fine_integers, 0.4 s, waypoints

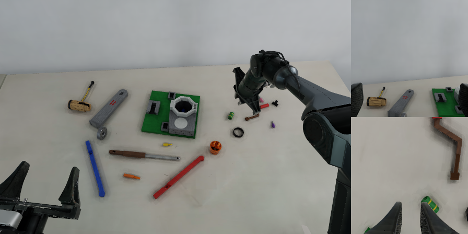R 493 -225 79, 25 1 -97, -93 -27 -25, 21. L 184 271 267, 99 -16 5, -15 -99 -3, 100. Camera -2 27 714, 56 -3 -83, -5 -100 0
49321,-22521,7859,-23604,17906,-2954,2135,18356,27061,26732,20937,-1989,22102,9980

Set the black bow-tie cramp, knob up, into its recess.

50808,-32867,7776,-28081,13977,-6826,2184,18355,27058,26746,20930,-1985,22102,9980
